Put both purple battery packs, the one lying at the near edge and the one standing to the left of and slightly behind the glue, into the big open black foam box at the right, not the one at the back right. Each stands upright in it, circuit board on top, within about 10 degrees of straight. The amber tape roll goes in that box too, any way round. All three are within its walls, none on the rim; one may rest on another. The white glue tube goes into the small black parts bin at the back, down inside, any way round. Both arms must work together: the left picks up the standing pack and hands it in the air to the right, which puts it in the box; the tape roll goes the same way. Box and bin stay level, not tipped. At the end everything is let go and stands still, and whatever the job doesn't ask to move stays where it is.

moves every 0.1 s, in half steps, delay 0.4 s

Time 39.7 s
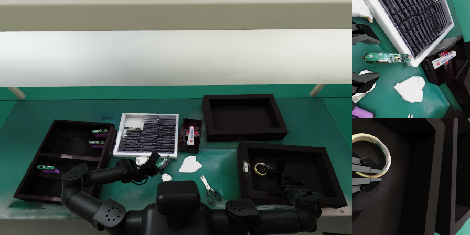C555 R651824370494571571600500508010e628721281 L471814369543576549576500434060e380731311

R500508500 L502514500
R500506498 L502510500
L500506500
hold
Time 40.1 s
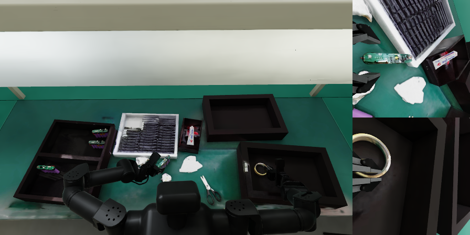C555 R651825370494571571600500508010e628722282 L472816370543576549576500434060e381732312

hold
hold
R500500500500500500540 L500502500500498500460
R500500500500500500540 L502502500500500500460
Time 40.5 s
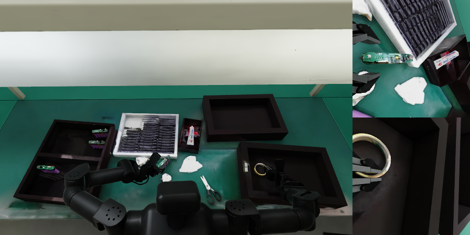C555 R651826370494571571600500509010e628722282 L472817370543576549576500434060e381732312

R500500500500500500540 L502502498500500500460
R500500500500500500520 L500502500500500500477
R500500500500500500508 L500502498500500500487
L500500500500500500487
L500500500498500500487
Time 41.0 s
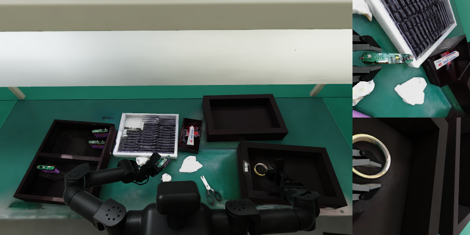C555 R651826370494571571600500509048e628722282 L472817370542576549576500435022e381732312

hold
hold
R500478500 L500480498
R498456500 L500458498
